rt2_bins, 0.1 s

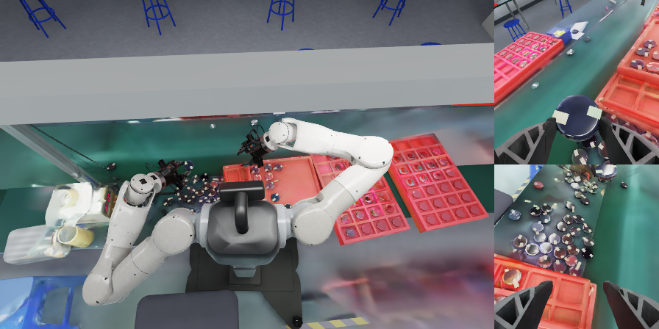R 335 -8 284, -2 66 -75, 93 29 23, 51. L 316 236 272, 61 -53 -59, -75 -63 -22, 38. Camera -195 0 1253, 46 -3 -89, -6 -100 0

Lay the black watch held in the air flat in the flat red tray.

0 134 143 138 128 125 127 95 134 114 140 129 125 116 255
